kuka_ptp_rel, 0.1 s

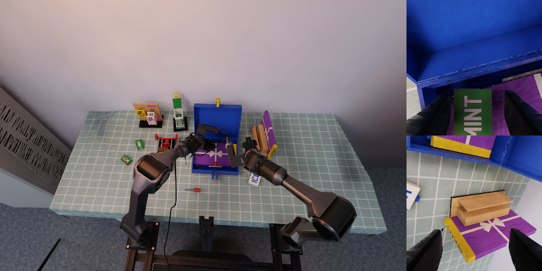R joints 43 81 -57 -36 54 -40, 295 -152 191, 55 -14 -82, 82 25 51, 57. L joints -32 119 -74 17 20 -32, 420 55 45, 48 -15 -87, -29 -96 1, 45. Camera -126 20 1053, 50 3 -86, 2 -100 -2

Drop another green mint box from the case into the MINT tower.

R: GRIP(58.2)
L: PTP_REL {A1 0.09, A2 -0.06, A3 0.02, A4 -0.58, A5 -0.05, A6 0.96}
L: GRIP(39.7)
